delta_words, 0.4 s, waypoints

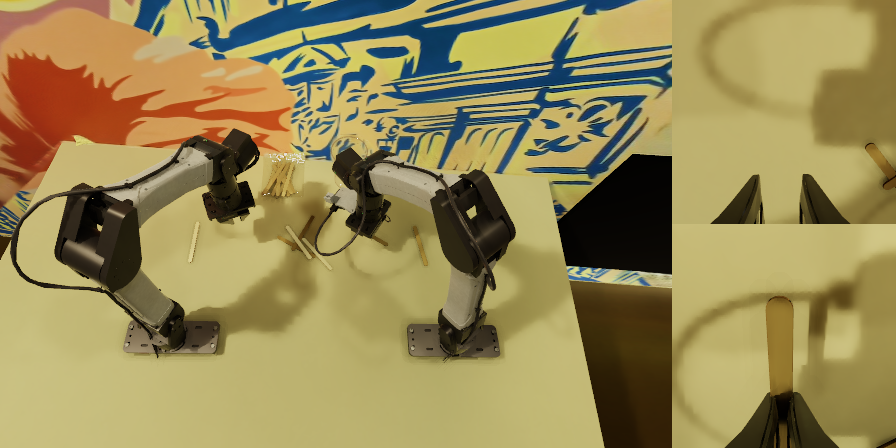R 94 870 444, 4 100 -3, 54 0 84, 8. L -217 827 455, -1 100 4, 93 0 36, 21. Camera 925, 2 88 47, 100 -2 0

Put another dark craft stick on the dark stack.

R right 46 up 15 near 3 tipaway 2 cw 18 close 2 L right 87 up 6 away 6 tipnear 2 ccw 15 open 1
